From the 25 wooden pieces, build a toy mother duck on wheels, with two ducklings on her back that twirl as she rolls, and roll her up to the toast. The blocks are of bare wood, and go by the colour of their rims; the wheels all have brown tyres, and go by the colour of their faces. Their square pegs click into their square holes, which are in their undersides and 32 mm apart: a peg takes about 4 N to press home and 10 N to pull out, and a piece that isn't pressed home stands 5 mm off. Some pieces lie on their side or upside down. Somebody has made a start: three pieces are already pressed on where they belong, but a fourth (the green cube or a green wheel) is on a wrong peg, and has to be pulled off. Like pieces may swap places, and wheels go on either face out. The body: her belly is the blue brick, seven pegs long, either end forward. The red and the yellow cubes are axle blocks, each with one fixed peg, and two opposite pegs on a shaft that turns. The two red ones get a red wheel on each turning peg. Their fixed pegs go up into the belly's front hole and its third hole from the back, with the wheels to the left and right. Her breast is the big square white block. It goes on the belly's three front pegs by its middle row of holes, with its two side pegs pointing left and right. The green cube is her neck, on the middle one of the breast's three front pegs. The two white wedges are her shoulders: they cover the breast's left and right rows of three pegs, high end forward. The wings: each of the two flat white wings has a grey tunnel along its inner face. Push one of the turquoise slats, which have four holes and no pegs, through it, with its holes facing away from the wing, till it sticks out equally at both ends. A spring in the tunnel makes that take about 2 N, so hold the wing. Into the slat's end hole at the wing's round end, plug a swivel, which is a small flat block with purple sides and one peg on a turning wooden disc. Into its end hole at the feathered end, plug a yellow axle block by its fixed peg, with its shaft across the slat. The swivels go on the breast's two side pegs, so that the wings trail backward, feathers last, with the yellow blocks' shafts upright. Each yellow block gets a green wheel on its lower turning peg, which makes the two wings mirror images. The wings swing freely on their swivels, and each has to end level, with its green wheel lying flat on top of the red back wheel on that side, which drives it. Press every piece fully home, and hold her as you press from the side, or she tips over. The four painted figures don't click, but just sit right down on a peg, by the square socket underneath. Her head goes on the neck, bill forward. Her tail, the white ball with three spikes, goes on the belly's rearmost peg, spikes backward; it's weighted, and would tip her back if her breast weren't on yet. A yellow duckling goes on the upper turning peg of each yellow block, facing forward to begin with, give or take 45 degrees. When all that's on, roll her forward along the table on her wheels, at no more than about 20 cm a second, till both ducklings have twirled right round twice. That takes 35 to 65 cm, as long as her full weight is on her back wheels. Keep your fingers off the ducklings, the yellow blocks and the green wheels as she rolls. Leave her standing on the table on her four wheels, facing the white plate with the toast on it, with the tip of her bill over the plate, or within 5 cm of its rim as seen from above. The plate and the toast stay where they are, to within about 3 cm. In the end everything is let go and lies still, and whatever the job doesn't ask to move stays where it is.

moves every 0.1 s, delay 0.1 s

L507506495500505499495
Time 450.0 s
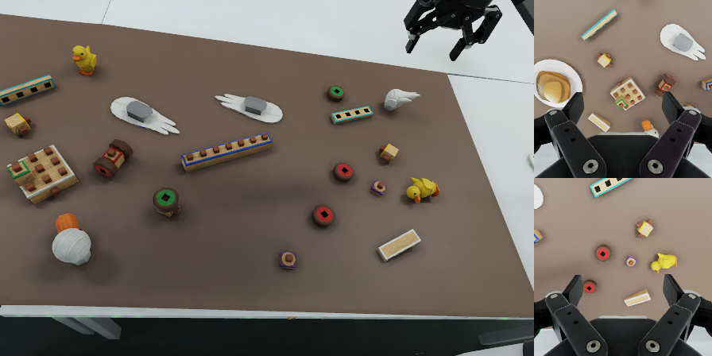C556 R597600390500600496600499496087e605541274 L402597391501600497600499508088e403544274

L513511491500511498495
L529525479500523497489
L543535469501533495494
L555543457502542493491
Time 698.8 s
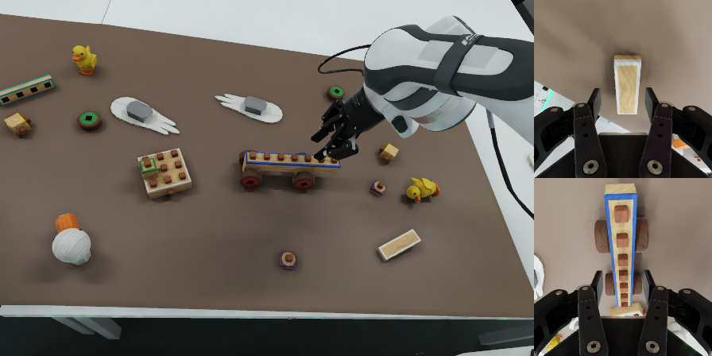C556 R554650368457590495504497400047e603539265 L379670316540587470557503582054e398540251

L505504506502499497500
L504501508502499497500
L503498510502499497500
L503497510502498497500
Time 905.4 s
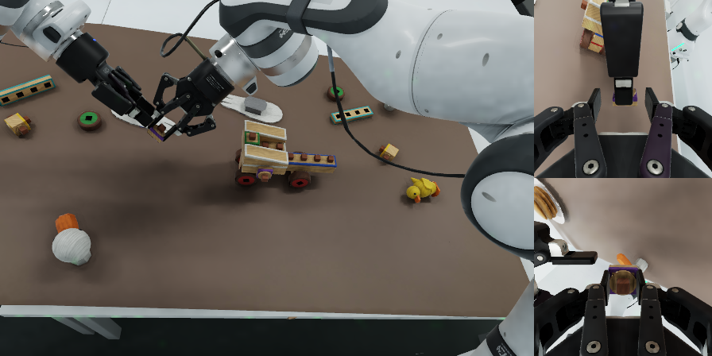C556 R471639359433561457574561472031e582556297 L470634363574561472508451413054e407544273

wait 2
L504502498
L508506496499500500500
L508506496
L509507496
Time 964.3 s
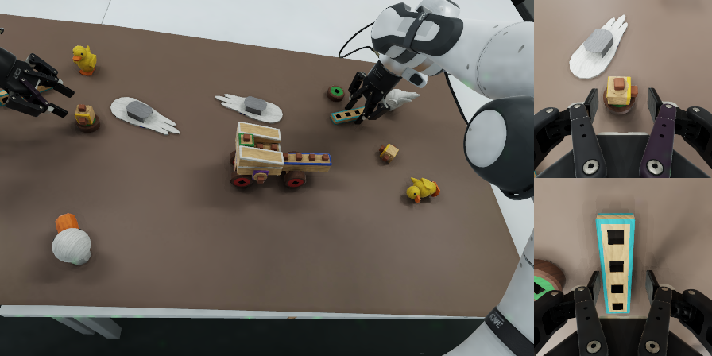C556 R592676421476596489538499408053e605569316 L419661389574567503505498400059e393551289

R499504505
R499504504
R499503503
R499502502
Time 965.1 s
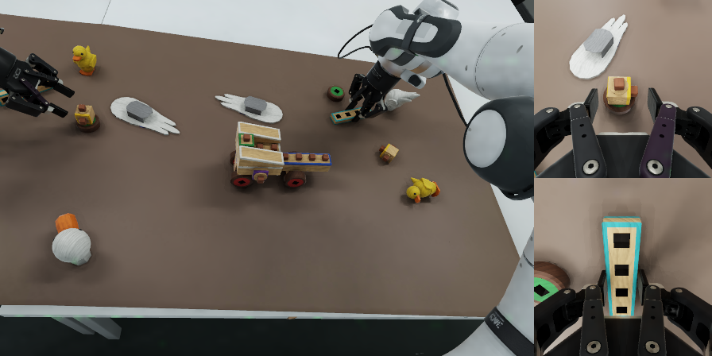C556 R592677422476597491538501408031e605569316 L419661389574567503505499400059e393551289

R500501501500501500469
R500501501500501500469
R500501501500501500469
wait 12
R500497501
R500494500
R498480499500500500490
R496466498
R491444494500498500490
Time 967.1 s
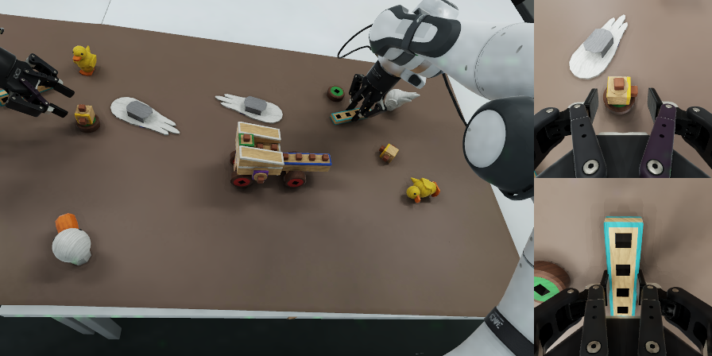C556 R592676422476597491539501408031e604568315 L419661389574567503505499400059e393551289

R488425489500496500490
R484411484499495499490
R484404481499495498490
R483405479498494497490
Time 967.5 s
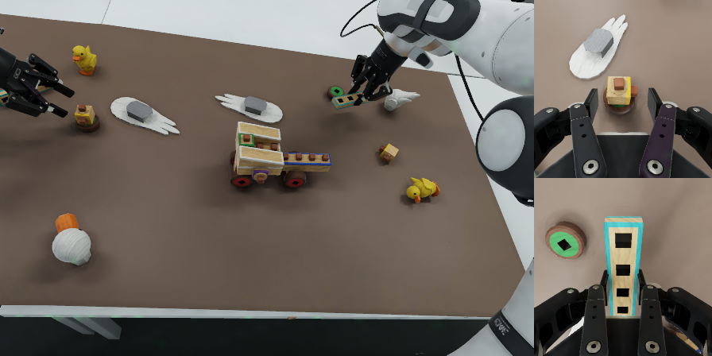C556 R586654421475596492543504410031e603562310 L419661389574567503505499400059e393551289

R483408479498494497490
R475424476498493497490
R468439473498493497490
R453463465498491496490
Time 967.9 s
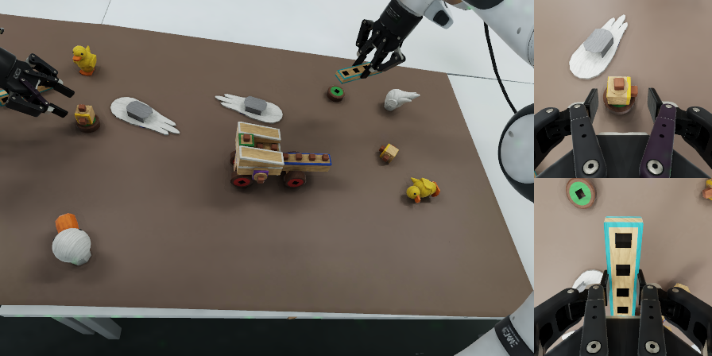C556 R577630415476596490551504414031e601556303 L419661389574567503505499400059e393551289

R441479459498489496490
R433490453498488496490
R431495448498488497490
R433496446499488497490
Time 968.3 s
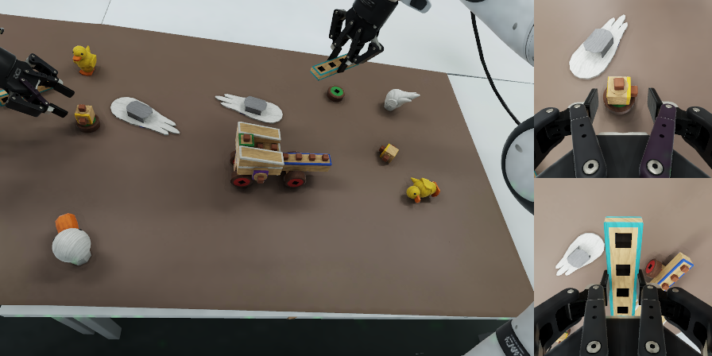C556 R555626405478596486562502421031e597553298 L419661389574567503505499400059e393551289

R436495448500488497490
R437495449501488497490
R437495450501489497490
R436495452501489497490
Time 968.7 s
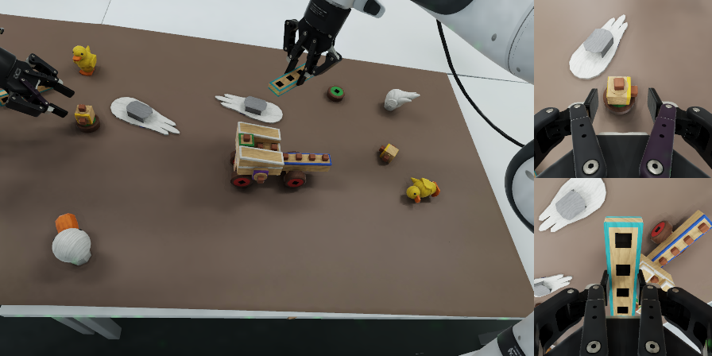C556 R531626390480596482572502431031e591551293 L419661389574567503505499400059e393551289

R436495453501489497490
R436495455501488497490
R436496456502488497490
R437499460502489497490
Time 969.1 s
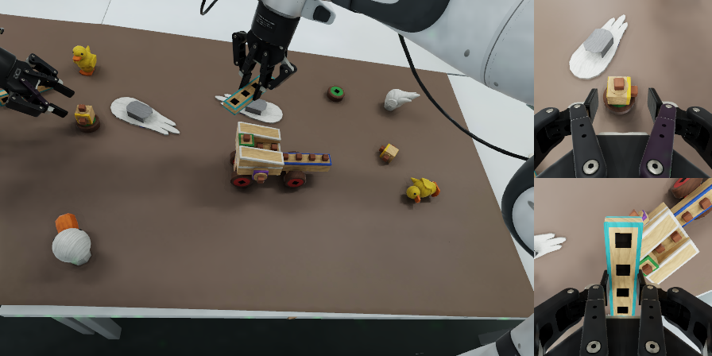C556 R508626375483596479581502442031e586550290 L419661389574567503505499400059e393551289

R437502464502489497490
R445519473501490497490
R453535481501491498490
R464558491500493498490
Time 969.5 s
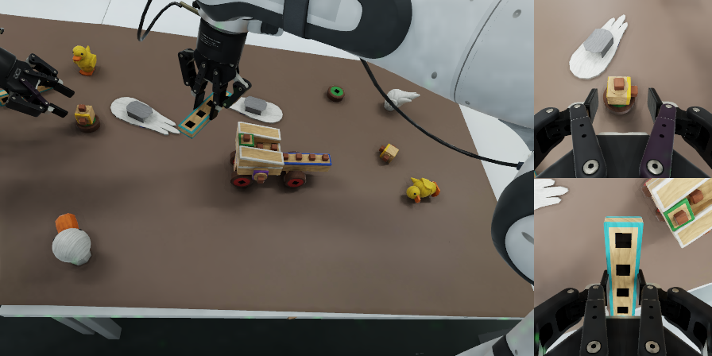C556 R490630362487597478588502453031e580552289 L419661389574567503505499400059e393551289

R473573496500494498490
R479581496500494498490
R482582494500494499490
R485568494501494499490
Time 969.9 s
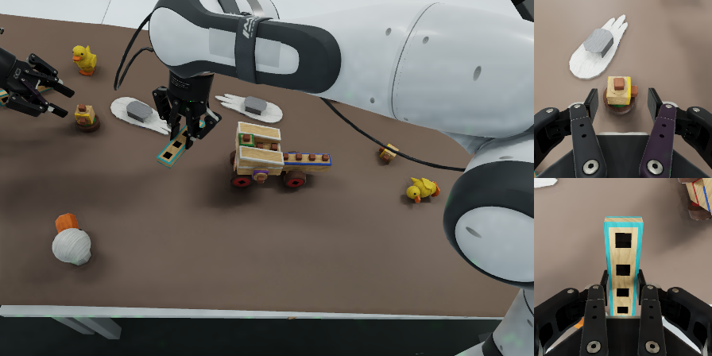C556 R481653359488596477590501457031e573558294 L419661389574567503505499400059e393551289

R488554495501494499490
R494533498501496499490
R498518501501497499490
R501512503
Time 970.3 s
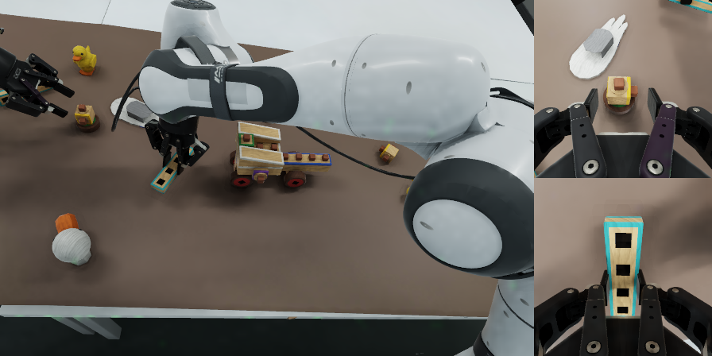C556 R477669357489596476592500460031e569564298 L419661389574567503505499400059e393551289

R502512504
R503513504
R503513503
R503509503
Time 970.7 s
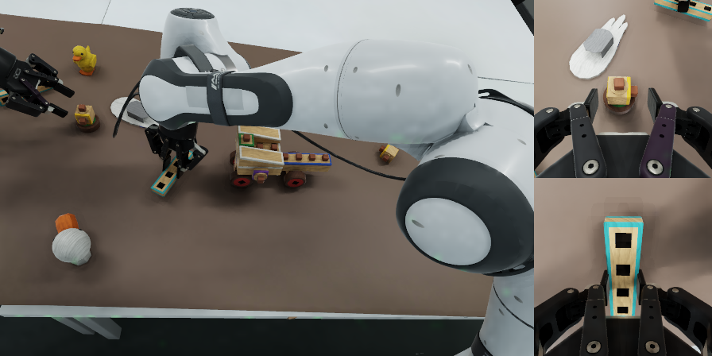C556 R477673357489596476592500460031e568565299 L419661389574567503505499400059e393551289

R503504503
R503501503
R503499503
R502499502
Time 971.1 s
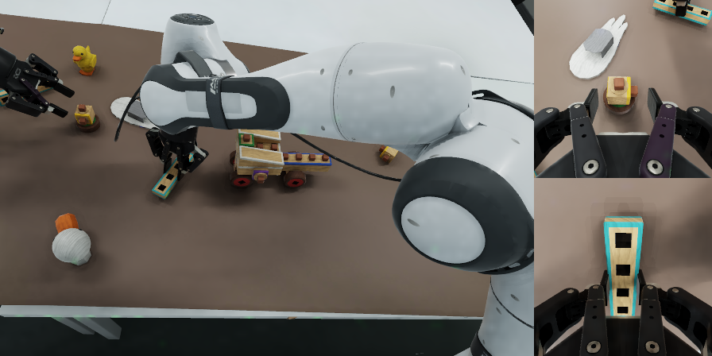C556 R478674357490597476592500461031e568566299 L419661389574567503505499400059e393551289

R501499501
hold
R500498501
R501498501
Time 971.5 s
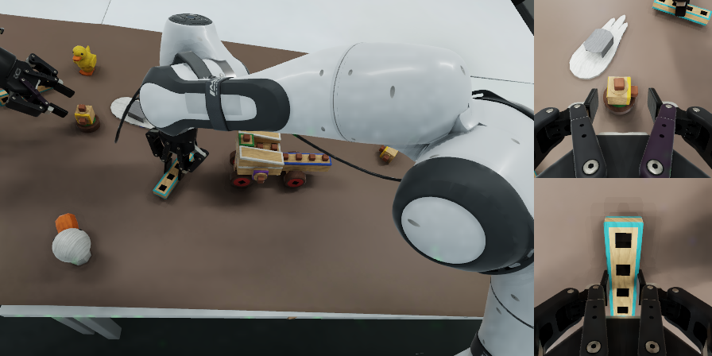C556 R478674357491597477592500462031e568566299 L419661389574567503505499400059e393551289

R501499501
hold
hold
hold
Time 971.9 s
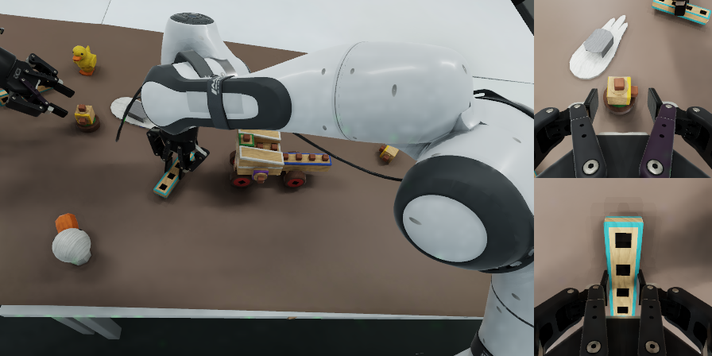C556 R478674358490597477592500461031e568566299 L419661389574567503505499400059e393551289

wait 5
R500502500
R500505500
R500506500
R500509500
R500512500
R500513500
R499512500
R499509500
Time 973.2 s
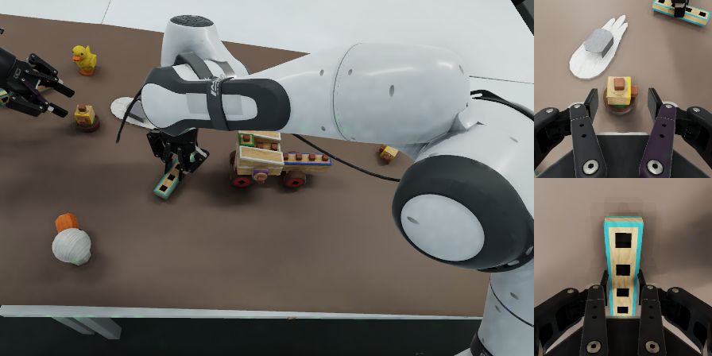C556 R478676357490597476592500462031e568566300 L419661389574567503505499400059e393551289

R499507500
R499505500
R499505500
R500505500
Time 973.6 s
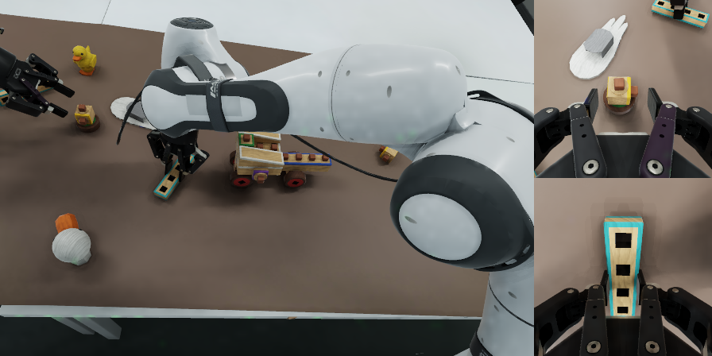C556 R478676358490597476592500461031e568567300 L419661389574567503505499400059e393551289

R500504500
R500502500
hold
hold
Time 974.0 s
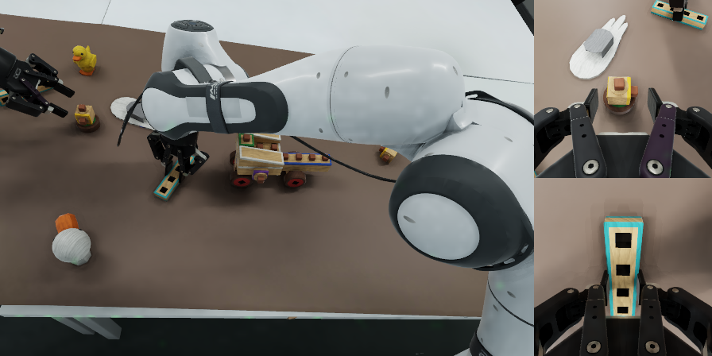C556 R478677357490597476592500461031e568567300 L419661389574567503505499400059e393551289

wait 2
R500499500500500500516
R500499500500500500516
R500499500500500500516
R500499500500500500510
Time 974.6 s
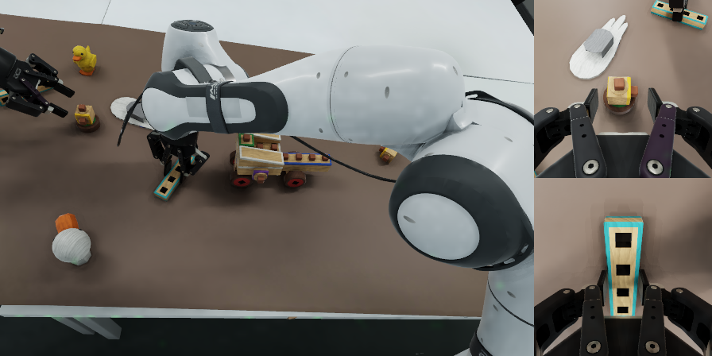C556 R478677357490597476592500462047e568567300 L419661389574567503505499400059e393551289

hold
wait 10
R500497501 L501500501494497503500
R500494501 L502500502488494506500
R501485503 L503500504474486513495
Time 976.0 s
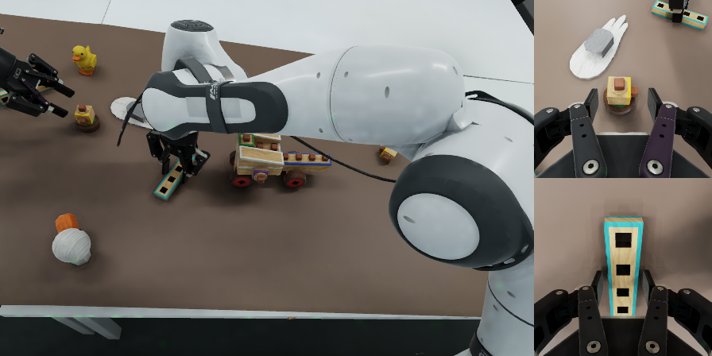C556 R478677358490597477592500462047e568567300 L419661389574567503508496400059e394551289

R502478505 L503500506463480521495
R504469505 L503499509458477526495
R506473502 L500499510467481523500
R507470501 L498501510465478525500
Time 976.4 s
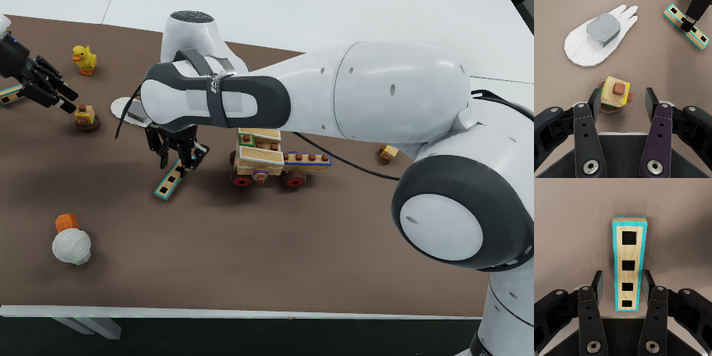C556 R477671360489597478592501462047e568566299 L423660390562578492532466412054e397552291

R507473500 L494504508464475528500
R506480499 L491504507470479524500
R506482499 L493503510469476529500
R505488498 L492503510467472535500
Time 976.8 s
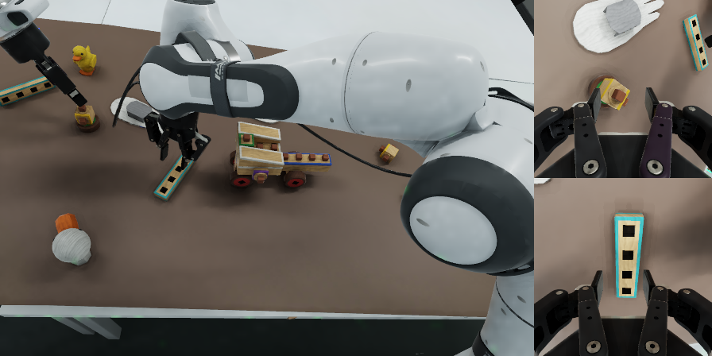C556 R477666360490597478593501462047e569564298 L424660391548585479559451436054e400555296

R505492498 L492502511465466542500
R505494498 L493501514467463547500
R505495498 L493501516470463551500
R505495498 L491502516476468547500
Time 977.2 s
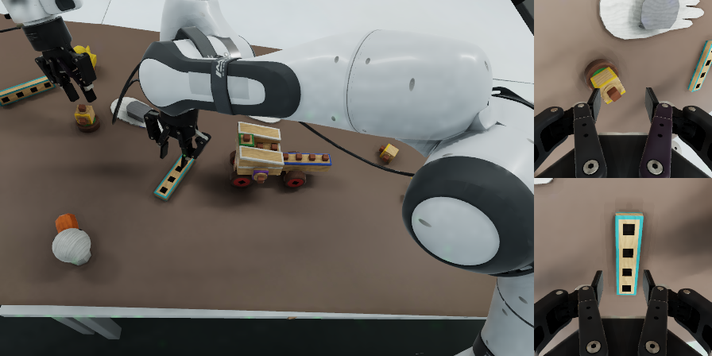C556 R478665360490597478593501462047e570564298 L426660392525589461591465479054e406562304

R504495498 L489502517482473542500
R503496499 L486504513489482530500
R501497498 L483504509493489522500
R499498498 L481506502496495515500
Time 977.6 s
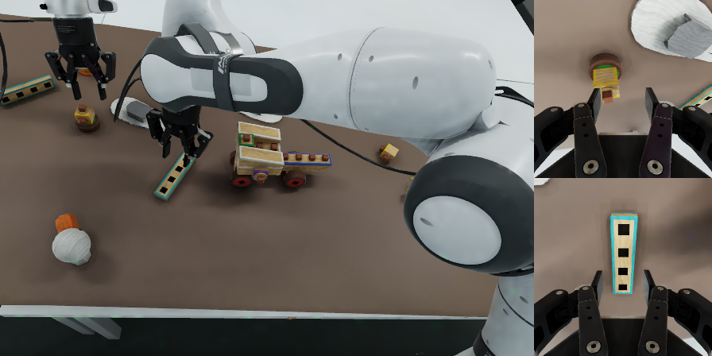C556 R479664360491597477592500462047e570564298 L428662395510587451599490503054e412572313

R498499498 L481506497498497512500
R498500498 L483505495498498510500
R498500498 L485505494499499510500
R498500498 L486504495499499510500
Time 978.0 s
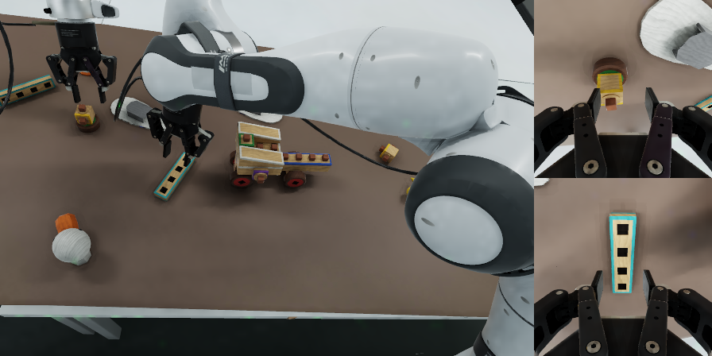C556 R479663360491597477593500462047e570563298 L427665394509586449600492504054e412574314

R498500498 L486502497500499510500
L486500498500499509500
L486499499501499509500
L486499499501499509500
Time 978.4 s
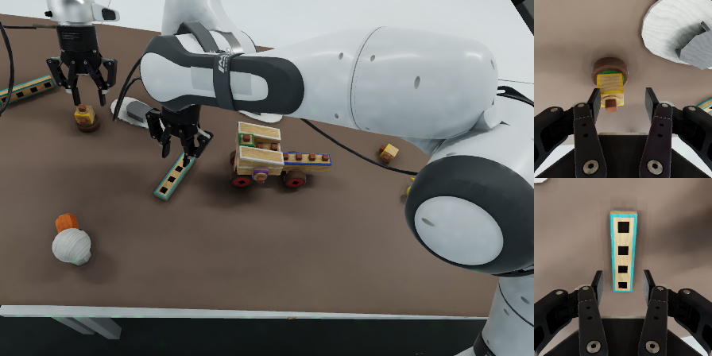C556 R479663360490597477592500462047e570563298 L427665393509585449600492504054e413574314

L486499499501499509500
L489498498500499508500
L493497498500499505500
L496497498
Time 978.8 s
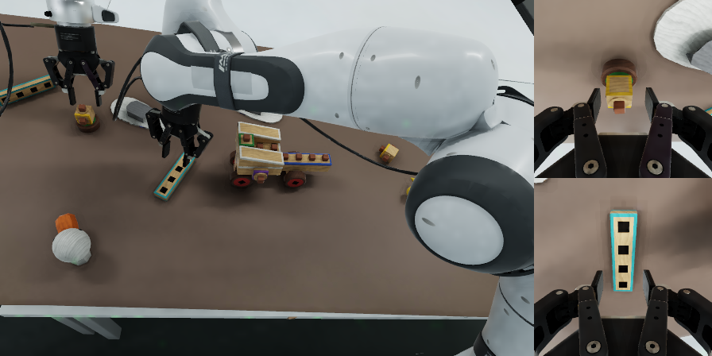C556 R479663360490597476592500462047e570563298 L424666394503586449600499505054e413574314

L498497498
L499497498
L499498498
L500499499
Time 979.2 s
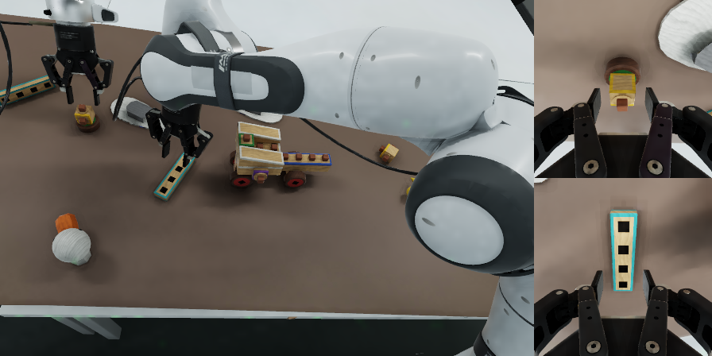C556 R479663360490597476592500462047e570563298 L423665393502586450600500506054e413573314

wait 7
L500505497
L501508495
L501510495
L501510495
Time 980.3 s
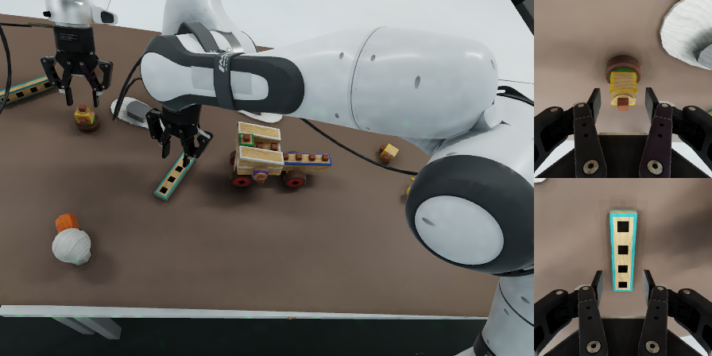C556 R479663360490597476592500462047e570563298 L423666392502585448600501506054e413573313

L502510497
L502510497
L503508498
L503506498
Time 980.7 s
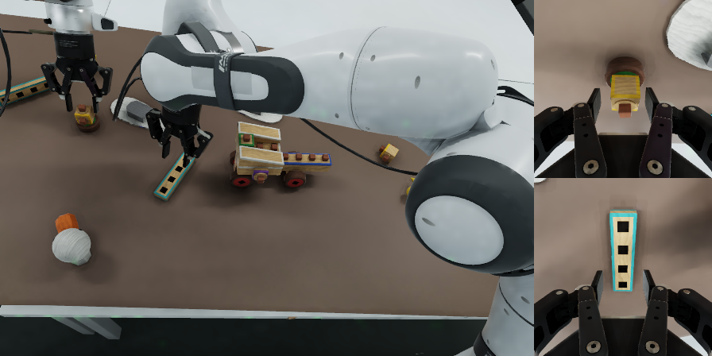C556 R479663360490597476592500462047e570563298 L423669390502585448600501506054e413573313

L504505499
L504503500
L503502500
L503501501
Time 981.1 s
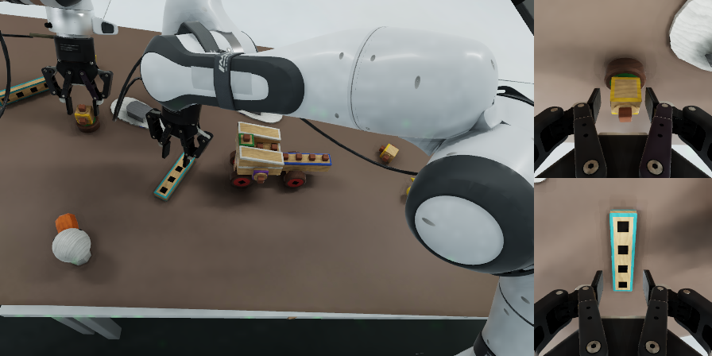C556 R479663360490597476592500462047e570563298 L423670390502585448600501506054e414573313

L503501502
L503501502
L503501502
L503501501502501499460
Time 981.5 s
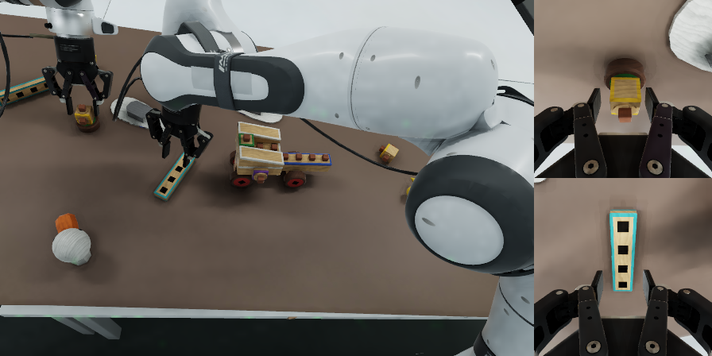C556 R479663360490597476592500462047e570563298 L423670390503586448600501506054e414572313

L502500500501501499460
L501500500500501499460
L500500500500501500462
L500500501500501500468
